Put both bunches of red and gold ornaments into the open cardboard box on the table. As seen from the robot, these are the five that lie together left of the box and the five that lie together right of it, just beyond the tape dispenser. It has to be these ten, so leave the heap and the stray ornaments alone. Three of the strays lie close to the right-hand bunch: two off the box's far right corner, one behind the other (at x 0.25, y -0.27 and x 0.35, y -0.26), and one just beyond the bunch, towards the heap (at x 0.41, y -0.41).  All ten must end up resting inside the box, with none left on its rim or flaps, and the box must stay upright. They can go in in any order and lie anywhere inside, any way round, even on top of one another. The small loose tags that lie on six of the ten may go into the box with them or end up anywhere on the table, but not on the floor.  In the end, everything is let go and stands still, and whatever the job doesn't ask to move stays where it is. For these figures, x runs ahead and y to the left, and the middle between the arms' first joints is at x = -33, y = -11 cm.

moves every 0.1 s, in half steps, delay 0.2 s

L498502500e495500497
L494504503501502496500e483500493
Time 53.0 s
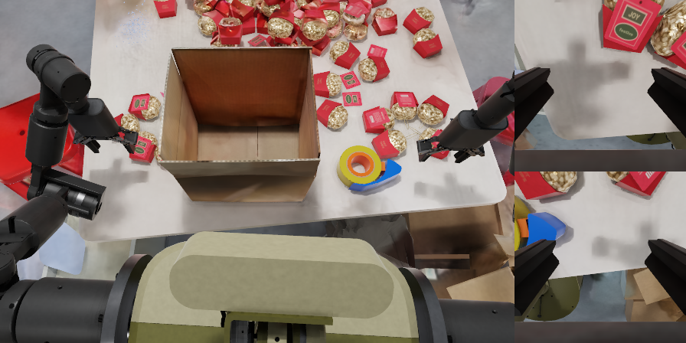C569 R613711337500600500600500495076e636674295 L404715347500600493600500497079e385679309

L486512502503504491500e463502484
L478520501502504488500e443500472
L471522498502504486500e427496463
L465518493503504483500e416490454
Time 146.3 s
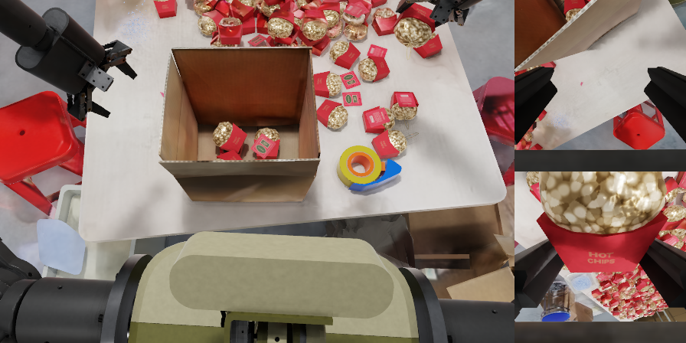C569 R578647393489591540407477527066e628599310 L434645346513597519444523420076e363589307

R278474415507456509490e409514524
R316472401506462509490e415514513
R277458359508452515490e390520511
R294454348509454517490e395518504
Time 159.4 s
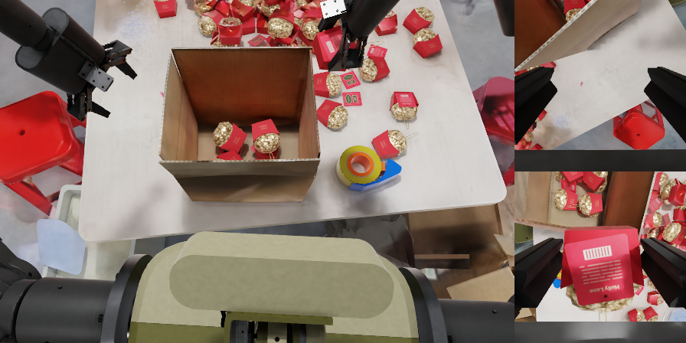C569 R532632360480597513483484597066e591586309 L434645346513597519444523420076e363589307

hold
hold
hold
R451524485504482499490e483524509
R344568446510442502490e430570521
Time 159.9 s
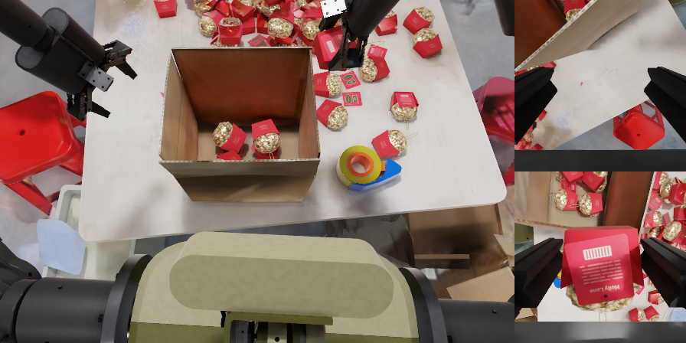C569 R532632360480597513483484597066e590588309 L434645346513597519444523420076e363589307

R264584401514414512490e389602517
R309556406510434515490e410584504
R414520453506472509490e459538498
R485504492
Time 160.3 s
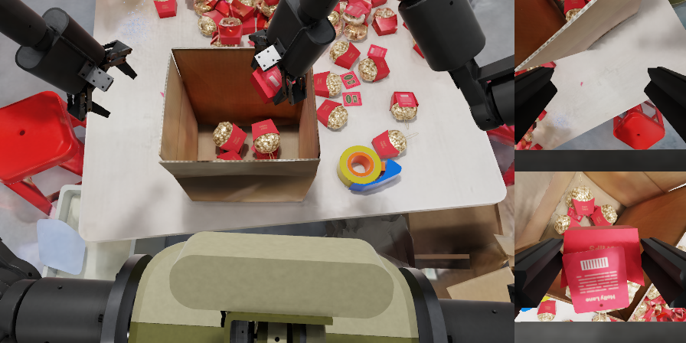C569 R499644347471595510446475580066e578599312 L434645346513597519444523420076e363589307

hold
hold
hold
R500528512498504498490e496512503
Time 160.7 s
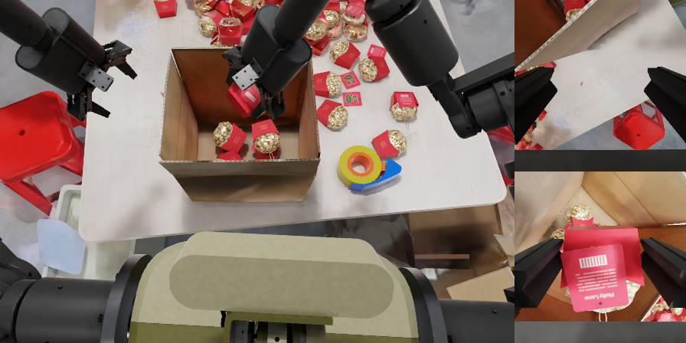C569 R493645343468594509441472575066e573604312 L434645346513597519444523420076e363589307

R501598544497512492490e491548507
R507684572498520486490e483592511
R517738572499520480490e483620507
R526744553501516478490e481618497
R526716524501508482490e484604490
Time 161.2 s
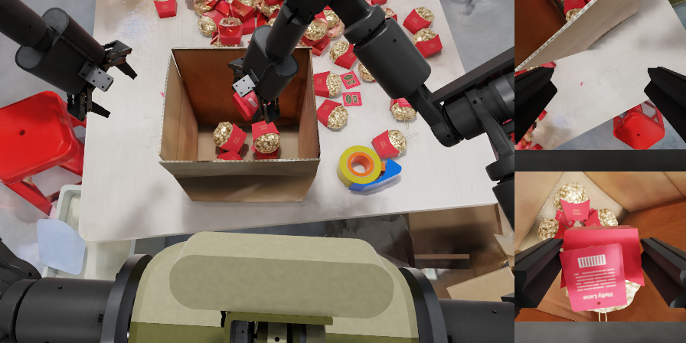C569 R494672355475596512447477582066e571616313 L434645346513597519444523420076e363589307

R519638507500502488490e493568491
R508554501e495526495
R500508500
hold
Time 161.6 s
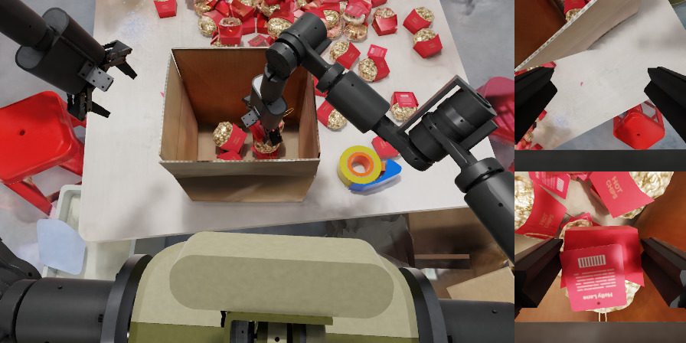C569 R499710360488598513450483585066e569634312 L434645346513597519444523420076e363589307

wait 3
R500502500
R500504500
R500504500
R500506500
R500506500
R500502500500500500514
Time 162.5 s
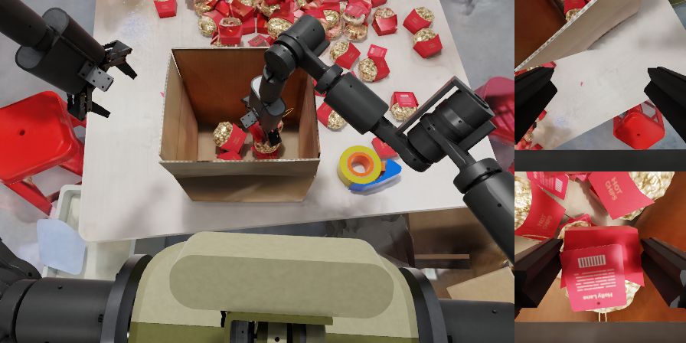C569 R499710360488598513450482585066e568635312 L434645346513597519444523420076e363589307

R502500500500500500512
R502502500500500500510
R500502500500502500507
R500500500500500500505
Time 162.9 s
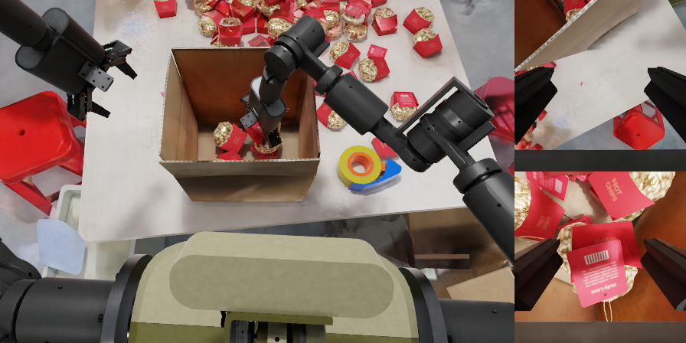C569 R499711360488598513450482585071e568635312 L434645346513597519444523420076e363589307

R500500500500500500505
R500500500500500500505
R500500500500500500505
R500500500500500500505
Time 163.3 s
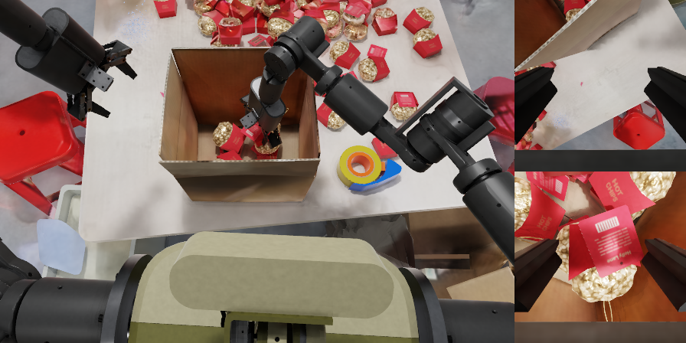C569 R499711360488598513450482585072e568635312 L434645346513597519444523420076e363589307

R500500500500500500505
R500500500500500500505
R500500500500500500505
R500500500500500500505
R500500500500500500505
R500500500500500500505
R500500500500500500505
R500500500500500500505
R500500500500500500505
R500500500500500500505
R500500500500500500505
R494470501501496504505e507488505
R481392497506482509505e518454513
R475310486510466515505e529416518
R479268467515456516505e537396514
R493288455516456512505e533400507
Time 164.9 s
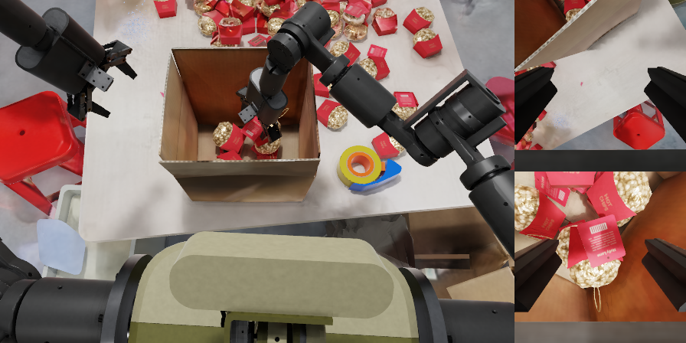C569 R496695359482597514442478579072e571629313 L434645346513597519444523420076e363589307

R500360462511470506505e522432501
R503446483505488503505e510472500
R499490496502498502505
R500500500500500500505
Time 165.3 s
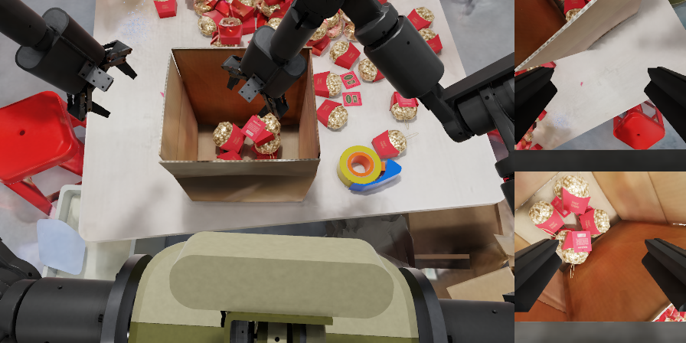C569 R494659351470594517426466559072e576612315 L434645346513597519444523420076e363589307

R500500500500500500505
R500500500500500500505
R500500500500500500505
R500500500500500500505
R500500500500500500505
R520486511504502497505e514486502
R570450536515506492505e553450504
R628410555524510488505e597414499
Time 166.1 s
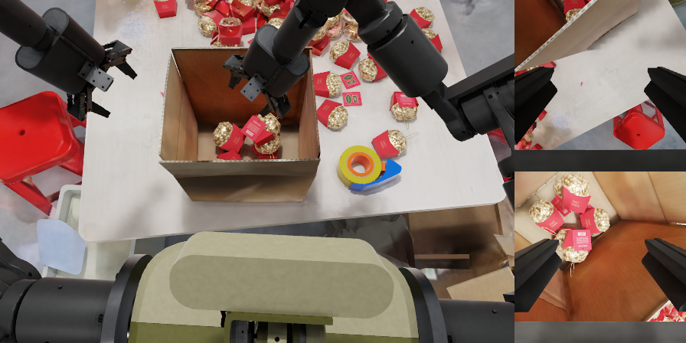C569 R495659351471594517426466559072e579610315 L434645346513597519444523420076e363589307

R658396550526512486505e617400486
R653402533522514486505e611404472
R601438511513510492505e573438474
R543476505506506497505e531476489
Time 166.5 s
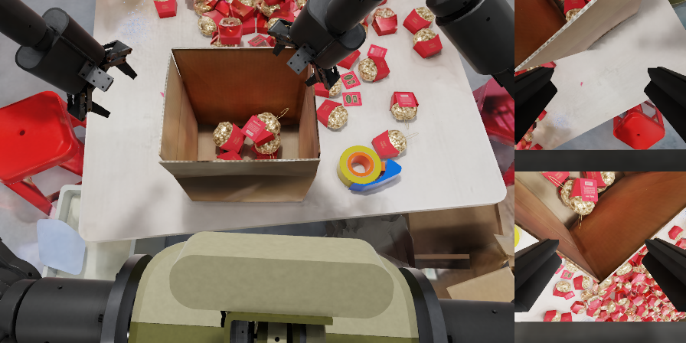C569 R521641361481592534427463558072e595596314 L434645346513597519444523420076e363589307

R508496501500500500505
R500500500500500500505
R500500500500500500505
R500500500500500500505
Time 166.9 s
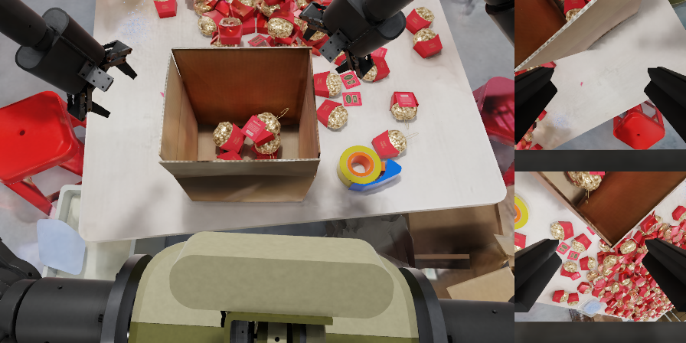C569 R531635361484591538428463559072e604589311 L434645346513597519444523420076e363589307

R513524508494502501505e509510505
R551584528480508503505e539538514
R600662543462518506505e572574523
R642728540451528508505e596602521
R671762516447534510505e608616507
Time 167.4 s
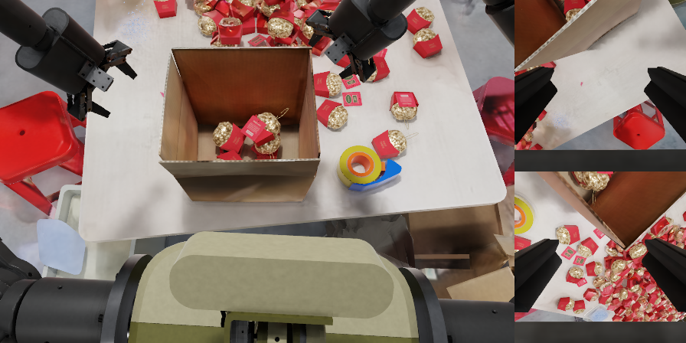C569 R537648365484594529431468565072e610595312 L434645346513597519444523420076e363589307

R688770483449538508505e610618489
R683748453456538505505e598604477
R656702439466534501505e578584470
R602620454480522499505e547550478
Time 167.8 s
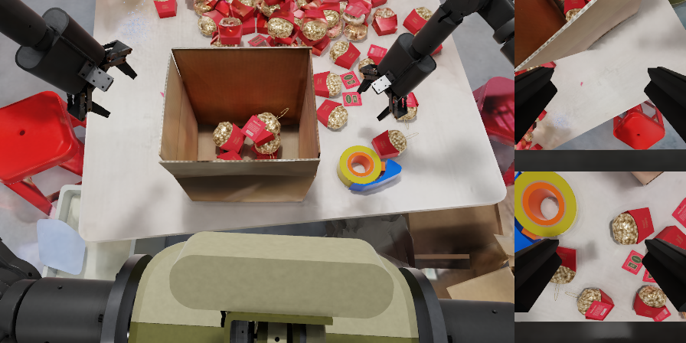C569 R574702366482598497452494588072e630617313 L434645346513597519444523420076e363589307

R539548478492508501505e517520491
R506508497498502500505
R498500500500500500505
R500500500500500500505
